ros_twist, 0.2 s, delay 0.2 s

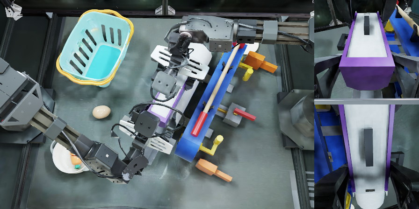R 61 -32 152, -12 5 -99, 45 89 -1, 58. L -22 10 147, 86 -42 -31, -44 -90 -1, 69. Camera -280 9 855, 36 2 -93, 2 -100 -1

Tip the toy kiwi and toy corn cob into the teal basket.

right_twist: {linear: {x: 0.000, y: 0.000, z: 0.000}, angular: {x: 0.00, y: 0.00, z: 0.00}}
right_gripper: {position: 0.017}
left_twist: {linear: {x: 0.009, y: -0.006, z: 0.000}, angular: {x: 0.00, y: 0.00, z: 0.00}}
left_gripper: {position: 0.070}
